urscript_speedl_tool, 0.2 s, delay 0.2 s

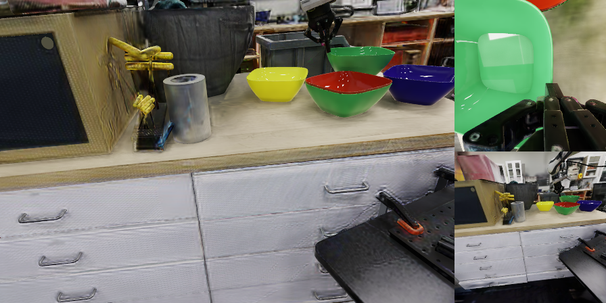R 334 171 1013, 31 95 -6, -94 31 10, 2. Camera 320, -4 47 88, 100 7 0

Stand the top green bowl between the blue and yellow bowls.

speedl(in_tool([-0.010, 0.019, 0.033, 0.02, 0.00, 0.00]), a=5)
rq_move(255)
